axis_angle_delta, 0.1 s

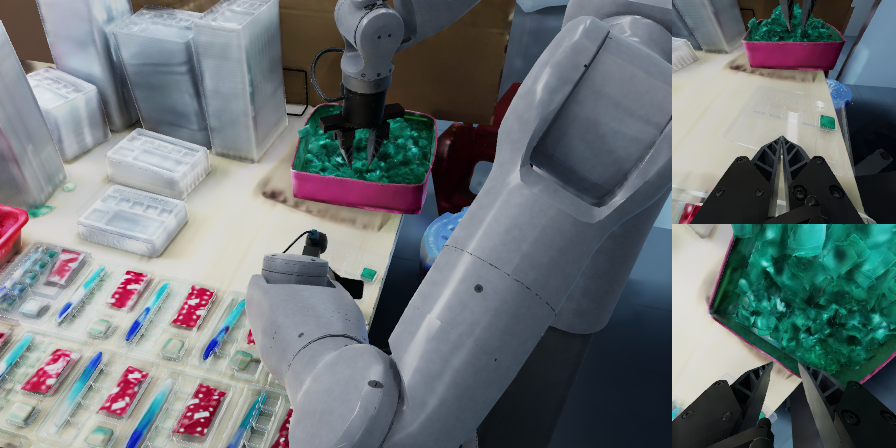R 373 -184 93, 0 0 -100, -64 -76 0, 30. L 327 37 20, 26 -72 -64, -94 -34 0, 0. Camera -28 677 759, 35 -68 -65, -88 -47 2

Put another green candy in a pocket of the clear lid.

right position: 0.5 -0.9 0.0; rotation: 0.01 -0.03 -1.00 1.5; gripper: 3.1
left gripper: 0.0
